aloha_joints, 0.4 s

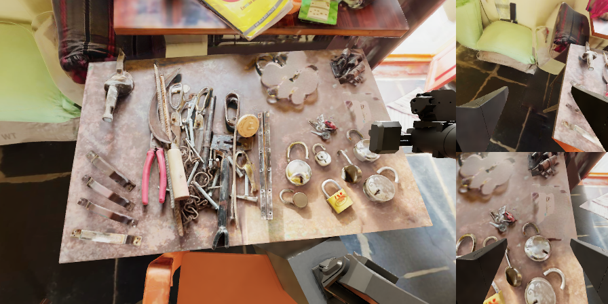R joints -57 82 58 -40 -18 -31, 226 -561 115, 49 -19 -85, -37 -93 -1, 86. L joints 0 71 75 -43 0 0, 360 314 277, 77 1 -64, 1 -100 0, 86. Camera 188 -131 564, 30 -15 -94, -41 -91 1
[0.007, 1.238, 1.306, -0.757, 0.000, -0.002, 1.00, -0.991, 1.427, 1.020, -0.703, -0.308, -0.542, 1.00]

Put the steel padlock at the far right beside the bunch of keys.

[0.007, 1.238, 1.306, -0.757, 0.000, -0.002, 1.00, -0.991, 1.423, 1.034, -0.716, -0.308, -0.541, 1.00]
